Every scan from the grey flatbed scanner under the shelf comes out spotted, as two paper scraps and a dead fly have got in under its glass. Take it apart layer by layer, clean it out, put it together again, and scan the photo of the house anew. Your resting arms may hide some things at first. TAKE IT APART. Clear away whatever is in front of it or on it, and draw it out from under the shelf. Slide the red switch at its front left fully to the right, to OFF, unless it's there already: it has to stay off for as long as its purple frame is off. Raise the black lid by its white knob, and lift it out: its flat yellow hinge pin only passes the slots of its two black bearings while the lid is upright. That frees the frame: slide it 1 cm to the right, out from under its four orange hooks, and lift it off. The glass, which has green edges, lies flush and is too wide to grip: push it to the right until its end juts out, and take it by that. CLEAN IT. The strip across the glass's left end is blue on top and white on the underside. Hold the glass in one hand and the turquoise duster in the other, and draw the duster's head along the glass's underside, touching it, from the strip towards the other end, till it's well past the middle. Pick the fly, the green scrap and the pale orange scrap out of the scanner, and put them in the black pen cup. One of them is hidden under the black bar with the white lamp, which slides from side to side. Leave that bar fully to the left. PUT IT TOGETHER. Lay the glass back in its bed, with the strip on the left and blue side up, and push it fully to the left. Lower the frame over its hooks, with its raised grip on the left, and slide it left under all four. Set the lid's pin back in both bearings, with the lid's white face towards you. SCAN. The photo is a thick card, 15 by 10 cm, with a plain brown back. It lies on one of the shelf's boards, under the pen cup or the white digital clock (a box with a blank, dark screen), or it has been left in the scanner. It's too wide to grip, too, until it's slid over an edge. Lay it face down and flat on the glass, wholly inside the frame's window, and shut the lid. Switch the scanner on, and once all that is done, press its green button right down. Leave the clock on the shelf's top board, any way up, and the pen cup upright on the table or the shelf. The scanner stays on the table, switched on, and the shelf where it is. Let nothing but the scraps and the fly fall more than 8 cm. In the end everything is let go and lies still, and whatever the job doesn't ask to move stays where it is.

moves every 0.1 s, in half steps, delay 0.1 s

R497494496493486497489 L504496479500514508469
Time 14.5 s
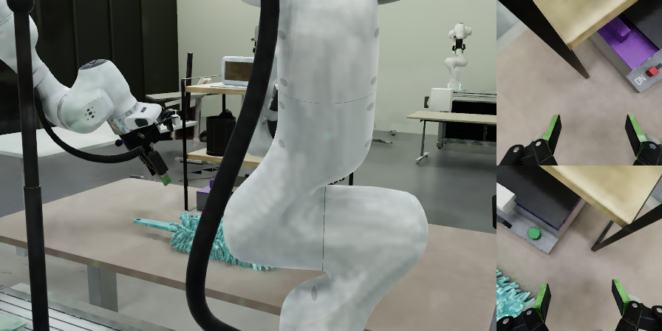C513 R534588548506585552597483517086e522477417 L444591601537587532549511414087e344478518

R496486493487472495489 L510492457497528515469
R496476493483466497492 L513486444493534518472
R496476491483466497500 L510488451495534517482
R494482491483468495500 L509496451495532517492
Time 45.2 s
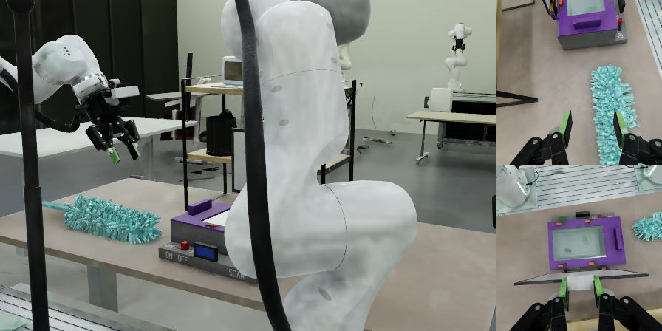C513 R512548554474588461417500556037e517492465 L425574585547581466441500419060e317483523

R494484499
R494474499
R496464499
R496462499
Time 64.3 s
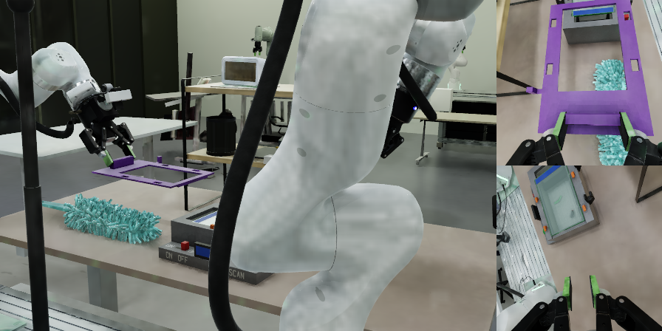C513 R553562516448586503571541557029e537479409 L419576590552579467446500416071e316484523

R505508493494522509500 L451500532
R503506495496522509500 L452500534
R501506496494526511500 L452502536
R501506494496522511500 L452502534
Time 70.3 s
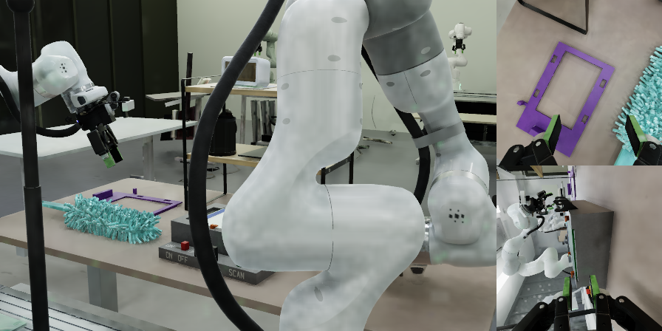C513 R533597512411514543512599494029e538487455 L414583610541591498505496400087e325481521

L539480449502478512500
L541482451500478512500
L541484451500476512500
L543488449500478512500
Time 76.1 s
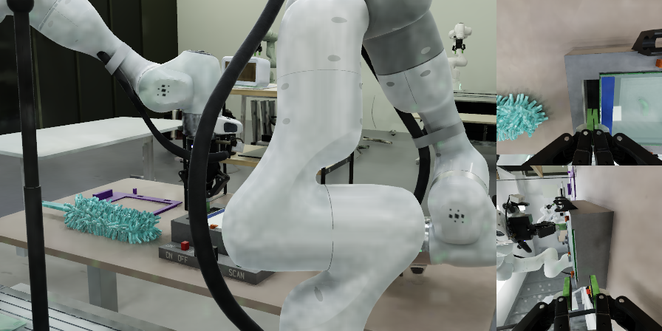C513 R533597512411514543512599494029e538487455 L474597551500600500584500445000e368482525

L513512493
L525504485
L534498479
L533500479
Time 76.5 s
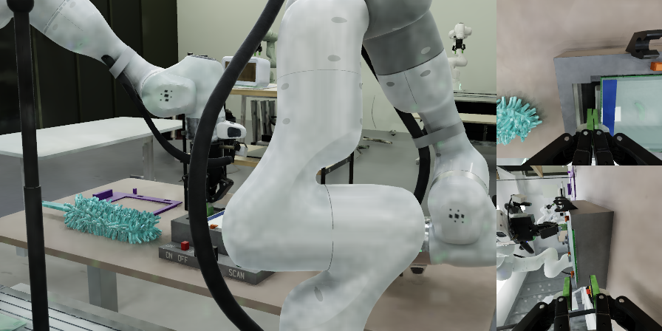C513 R533597512411514543512599494029e538487455 L478598548500600500584500445000e371483526

L533502481
L533502479
L533502479
L533502479
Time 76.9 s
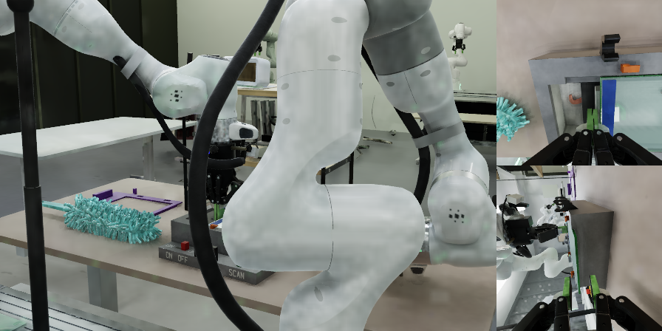C513 R533597512411514543512599494029e538487455 L485598544500600500584500445000e375484528

L520502488
L507502494
L496454501
L495406503500502500500
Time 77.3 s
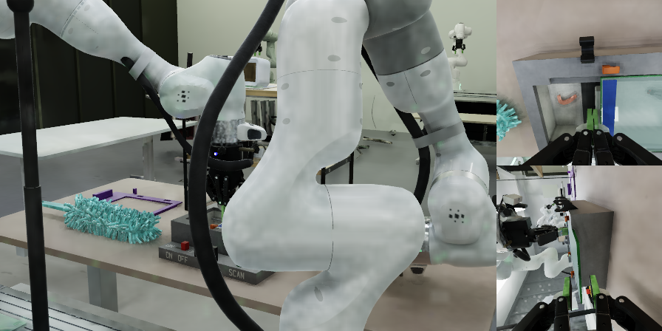C513 R533597512411514543512599494029e538487455 L488596543500600500584500446000e375485527

L466408515500514502500
L444454524500522502500
L438492529498522498500
L440492528497522496500
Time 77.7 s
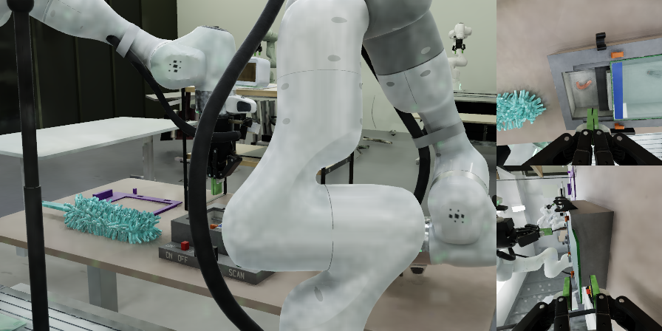C513 R533597512411514543512599494029e538487455 L479584547499600501576501435000e367481523

L436490527498524498500
L432504528498526500500
L461504518500516498500
L463500518500514498500
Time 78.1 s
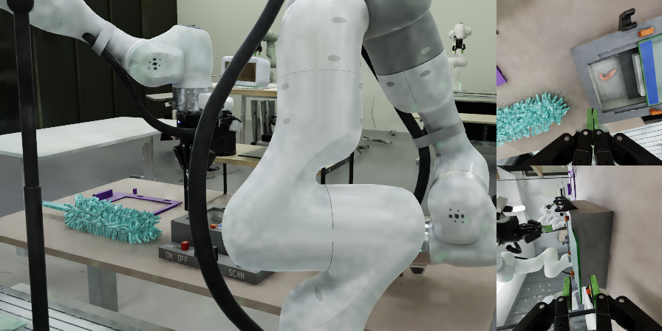C513 R533597512411514543512599494029e538487455 L467582553500600500565501424000e357479520

L449500521500522498500
L429500533500526498500
L457498519500514498500
L464502513498514498500
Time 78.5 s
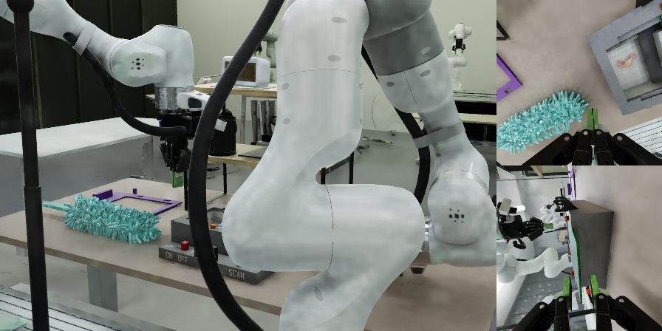C513 R533597512411514543512599494029e538487455 L456582558500600501554501416000e350478517

L455504521498522500500
L429502535500526498500
L455496517500516498500e469500476
L460500514500514498500e475502478
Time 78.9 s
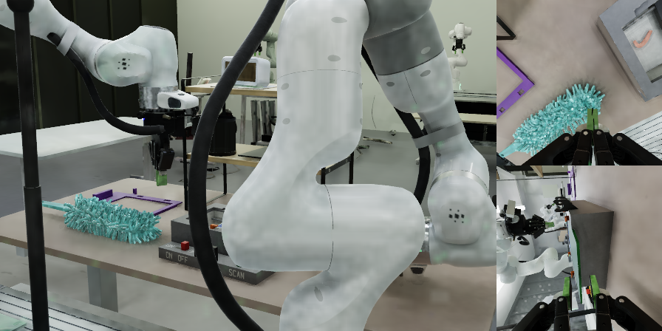C513 R533597512411514543512599494029e538487455 L446582563500600501540501409000e344478515

L453504522500522500500
L431502534500526498500
L457498519500516498500
L462502516500514500500
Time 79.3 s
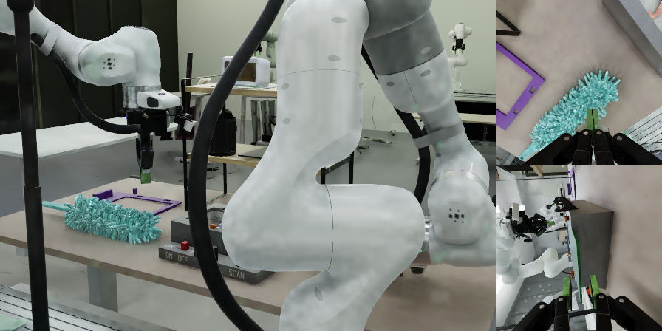C513 R533597512411514543512599494029e538487455 L436582568500600501527501404000e338479511

L451504522500522500500
L429502535500526498500
L455498519500514498500
L462500514500514500500
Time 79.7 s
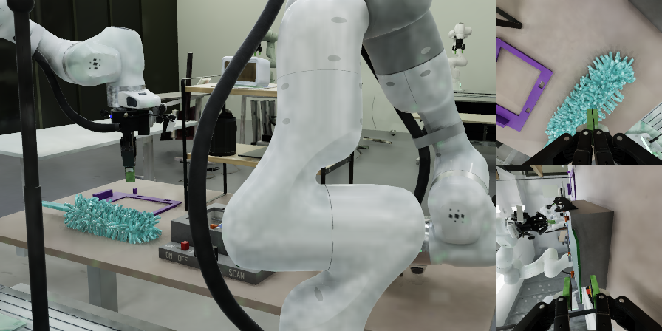C513 R533597512411514543512599494029e538487455 L426583573500600501513500401000e332480509

L453502522500524500500
L429502535498526498500
L455500519500514498500
L462502514500514500500
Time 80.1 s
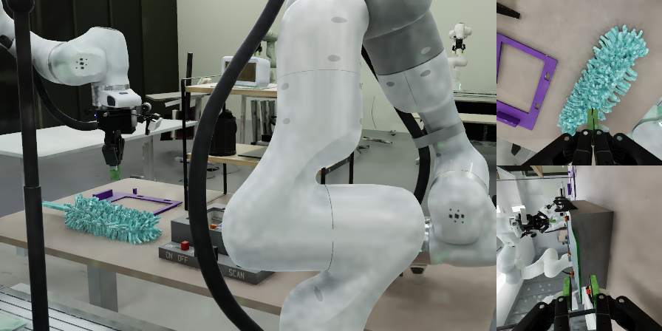C513 R533597512411514543512599494029e538487455 L416583578500600500498500400000e326481507

L453502522500524500500
L429502533500526498500
L457500517500514498500
L464502511500516500500
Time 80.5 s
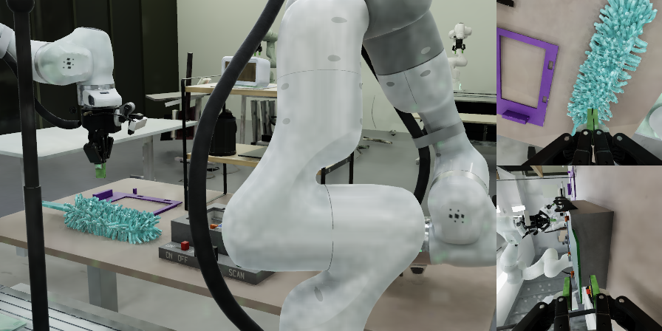C513 R533597512411514543512599494029e538487455 L406583583500600500484500401000e322483505

L453504522500524500500
L431502534500526498500
L457500517500514498500
L464502513500514500500
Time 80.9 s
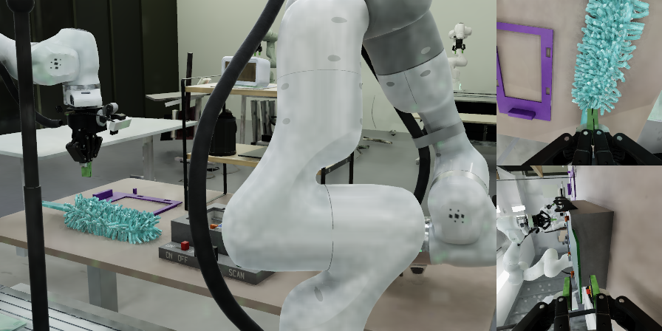C513 R533597512411514543512599494029e538487455 L396583588500600500470500405000e318485504

L453504522500522500500
L438504529498524498500
L457500517500516498500
L479514506500510500500
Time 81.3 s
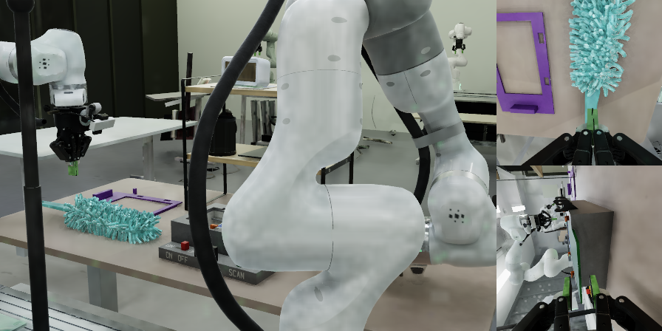C513 R533597512411514543512599494029e538487455 L386584593500600500456500410000e315486503

L487528505500508500500
L486532509500506498500
L487524509502506498500
L491516504
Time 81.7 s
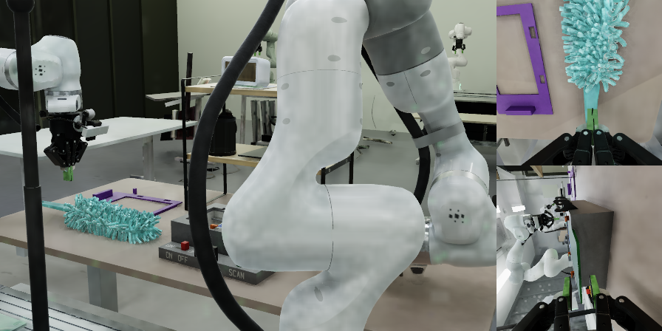C513 R533597512411514543512599494029e538487455 L384588594500600500452500412000e315486503

L493516504500504498500
L493514504
L493514506500504500500
L495514503
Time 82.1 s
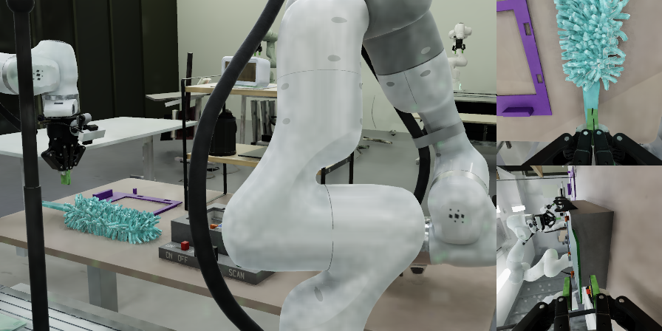C513 R533597512411514543512599494029e538487455 L382591595499600500450500413000e315485504

L495514503500504498500
L496508503
L498504500
hold
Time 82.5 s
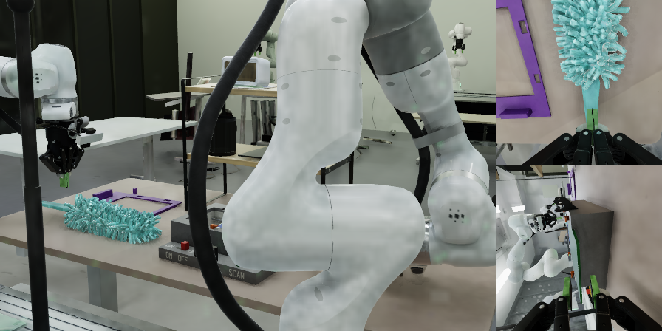C513 R533597512411514543512599494029e538487455 L381592596500600500449500414000e315485504

hold
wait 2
R486500509 L502502498502500500540
R473500518 L502500500500500500540
R464500526 L500514500500500500540
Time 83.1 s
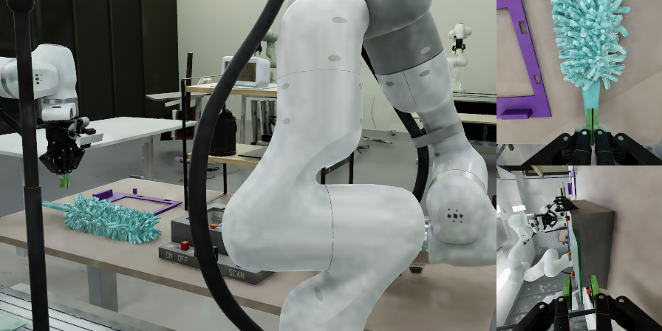C513 R530596514411513543512599494029e537486454 L381593595500600500449500414012e316485505

R468502523 L500530500500500500540
R484500513 L500542502500500500534
R495502505 L501540504500500500525
L501532504500500500515
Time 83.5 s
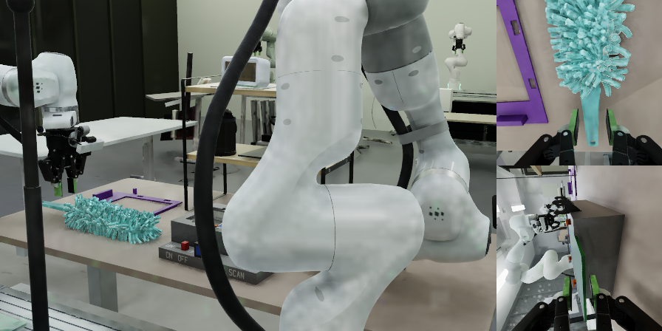C513 R526597517411514543512599494029e536486453 L381599595500600500449500414050e318484507

L500528502500500500506
L500524500
L500514502
L502512502
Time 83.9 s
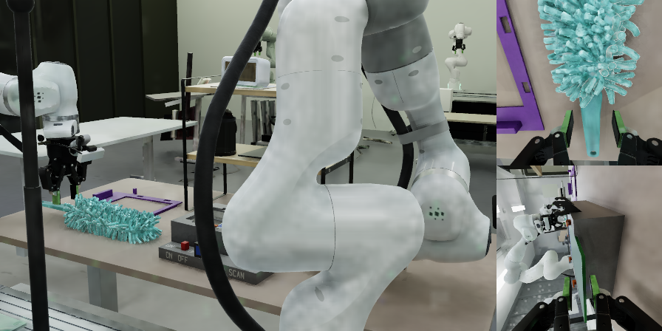C513 R526597517411514543512599494029e536486453 L381604595500600500449500414056e320483509

L502514502
L500518502
L500516502
L500516502
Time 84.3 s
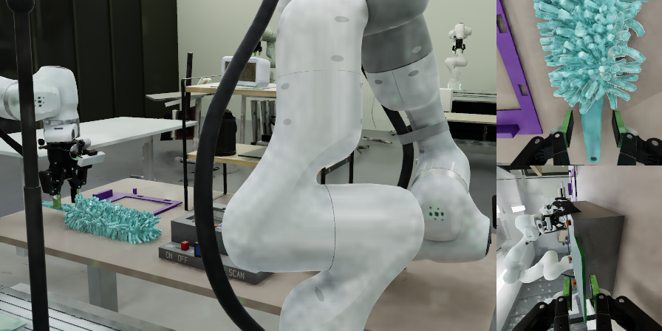C513 R526597517411514543512599494029e536486453 L381606595500600500449500414056e322482511

L502510500
L502506502
hold
hold
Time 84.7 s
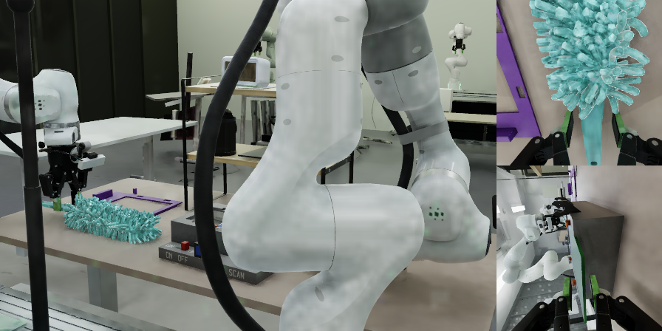C513 R526597517411514543512599494029e536486453 L381608595500600500449500414056e322482512

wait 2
R500500500502502500470 L500500500500500500460
R500500500502502500470 L500500500500500500460
R500500498500500500473 L500500500500500500460
R500498500500500498484 L500500500500500500460
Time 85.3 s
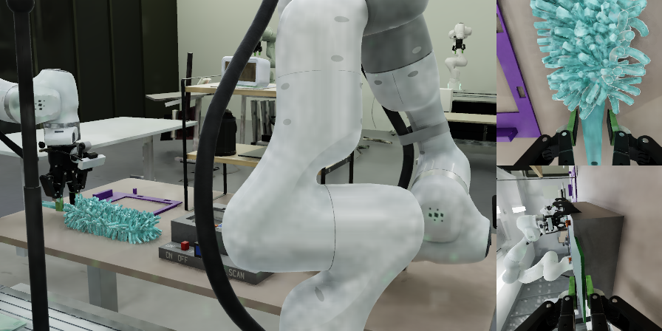C513 R526597517411513544512599494008e536486453 L381608596500600500449500414035e322482512

R500498500500500498492 L500500500500500500466
R500502498500500498492 L500500500500500500468
R502502498500500500492 L500500500500500500470
R502504500 L500500500500500500470
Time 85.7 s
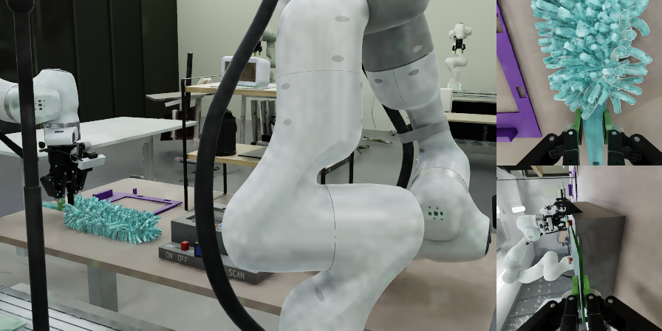C513 R526596517411514544512599494008e536485452 L381608596500600500449500414030e322482512

L500500500500500500470
hold
hold
hold
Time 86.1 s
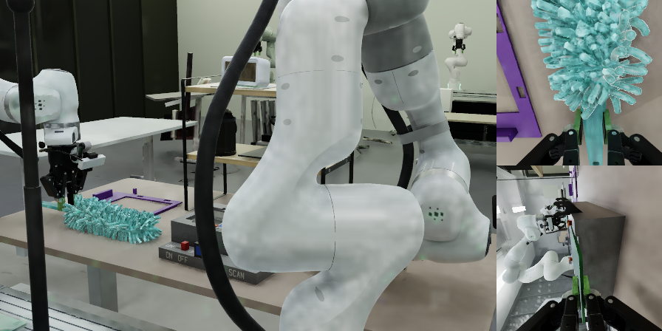C513 R526596517411513544512599494008e536484449 L381608596500600500449500414030e320483510

hold
R502476498 L500456500
R504452497 L498410500
R505412495 L497378496
R507394493500502502494 L496386493
R502382491501500504494 L501398496
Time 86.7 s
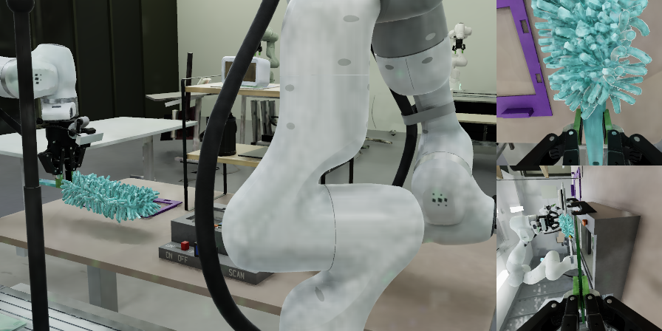C513 R528583516412515544514599494006e538481433 L381587596500600501449501414030e314486504

R502386491499500504494 L502392498
R499432494 L501432494
R493476495 L500480492
R489502496 L503512495
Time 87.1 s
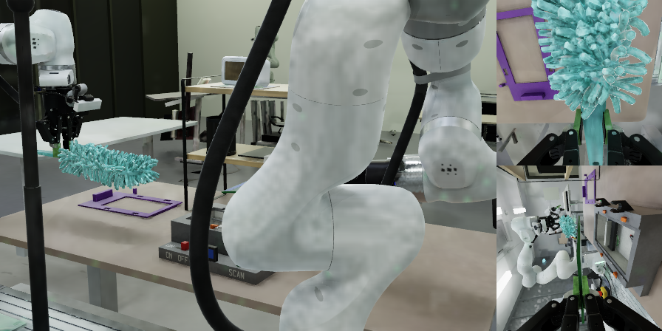C513 R530570515412516545514599493005e540479411 L381574595499600500449500414030e311488500

R492492502 L504502499
R496480503 L502496500
R494484499
R496492499
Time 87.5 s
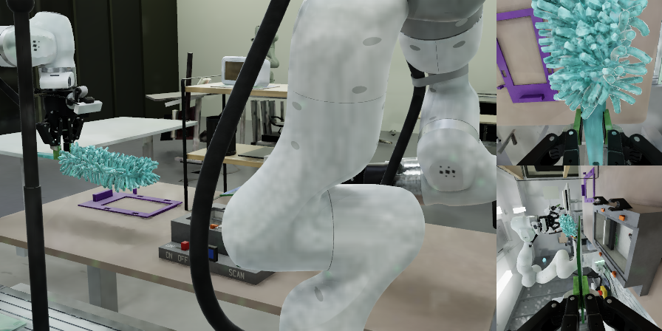C513 R529570515411515544513599493005e540479412 L381574596500600500449500414030e311488500

R498496500
R498496500
hold
hold
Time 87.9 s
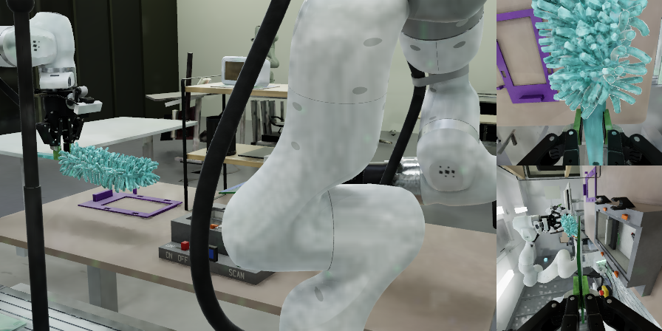C513 R528569515411514544512599494005e540479412 L381574595500600500449500414030e311488499

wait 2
R477490515503500504495 L516500476502486498490
R453480532506500509495 L533500450502472498490
R451482532506500507495 L530500449502476498490
R457488531506500507495 L527500454500476498490
R456482533508502509495 L531500451500470498490
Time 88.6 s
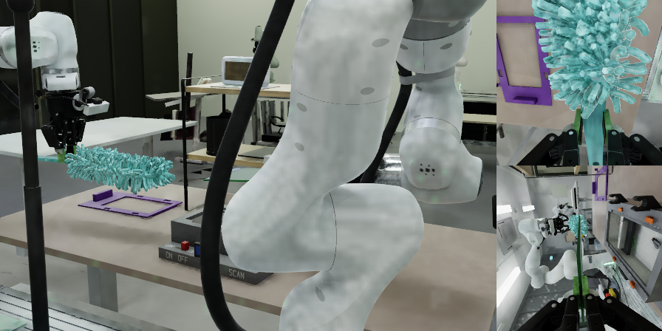C513 R520565521411507544506600497005e540479413 L387574586502600500466501406030e310490495

R457484531506500507495 L531500453500476500490
R455488531505500505494 L529500451500476498490
R458480535506502509495 L530498449499470496490
R457484531506502509495 L529500453502476498490
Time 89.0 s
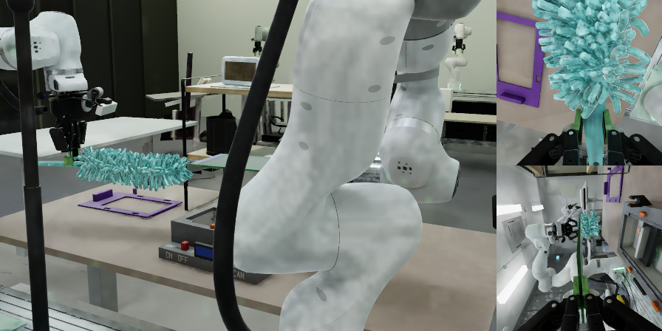C513 R510560527411498545499600502005e539479416 L394574576504600500486501401030e309492491

R479500517 L531500451502476500490
R503504504 L535500450500470498490
R506500499 L531498453500478498490
L529500453500476498490
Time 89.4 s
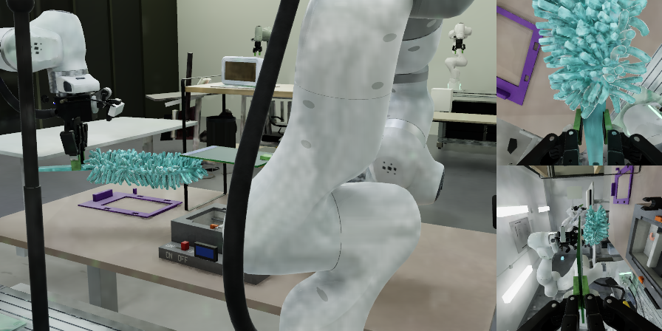C513 R508560530411497545498600503005e538479418 L401574566504600502504502400030e308495487

L532500449499470496490
L531500451502476498490
L531500453502476498490
L538500454500470498490
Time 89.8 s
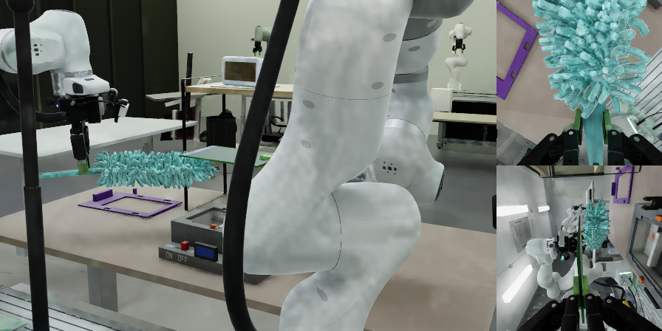C513 R507560529411497545498600504005e538479418 L407574556506600502524501403030e307497484

L536500456500478500490
L538498458500476500490
L544498454500470498490
L542498457502476498490
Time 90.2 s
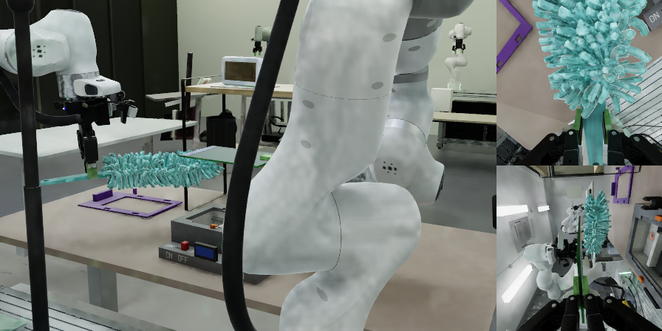C513 R507560529411497545498600504005e538479418 L415574547506600503543501410030e308497482

L543498459500476498490
L547498460500472498490
L545498462500478500490
L548498464500476502490
